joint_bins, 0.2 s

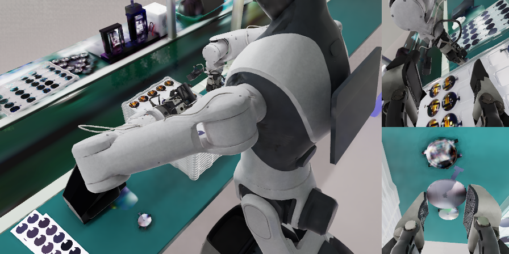R joints -14 -40 2 -96 -6 39 72, 395 -231 86, 0 1 -100, 14 -99 -1, 42. L joints 14 -36 16 -105 74 0 43, 313 3 278, 0 -100 1, -77 0 -64, 54. Camera -237 624 937, 47 -52 -71, -74 -67 0

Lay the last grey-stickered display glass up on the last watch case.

133 125 121 132 133 130 126 63 128 128 128 128 128 128 128 116
